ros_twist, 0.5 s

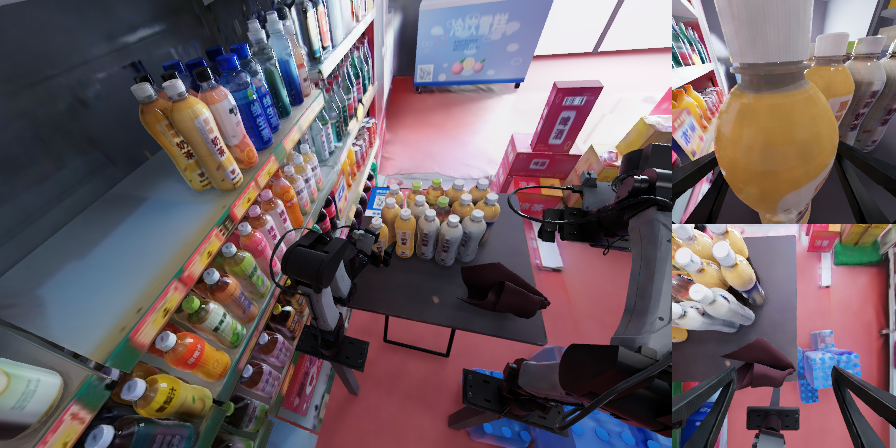R 279 -273 303, 46 2 -89, 1 -100 -1, 98. L 337 149 124, 92 -38 -7, -38 -92 1, 98. Camera -182 34 799, 60 31 -74, 30 -94 -15

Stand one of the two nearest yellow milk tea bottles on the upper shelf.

right_twist: {linear: {x: 0.000, y: 0.000, z: 0.000}, angular: {x: 0.00, y: 0.00, z: 0.00}}
right_gripper: {position: 0.098}
left_twist: {linear: {x: 0.000, y: -0.001, z: 0.001}, angular: {x: 0.00, y: 0.00, z: 0.00}}
left_gripper: {position: 0.098}
